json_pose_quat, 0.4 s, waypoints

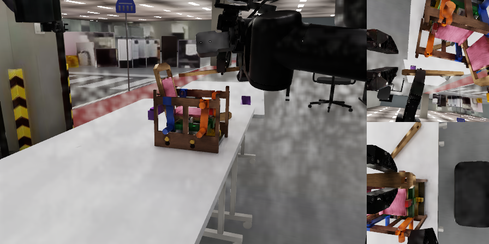R 327 -116 229, 12 -1 -99, 4 100 0, 30. L 258 -16 235, 23 -88 -41, 16 -38 91, 26. Camera 174 842 318, 27 -92 -27, -96 -28 0
{"right": {"position": [0.327, -0.116, 0.229], "rotation": [0.061, 0.018, 0.998, -0.003], "gripper": 0.030}, "left": {"position": [0.258, -0.016, 0.235], "rotation": [0.539, 0.830, 0.131, 0.052], "gripper": 0.026}}

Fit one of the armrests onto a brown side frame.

{"right": {"position": [0.327, -0.117, 0.208], "rotation": [0.059, 0.018, 0.998, -0.002], "gripper": 0.000}, "left": {"rotation": [0.539, 0.830, 0.131, 0.053]}}
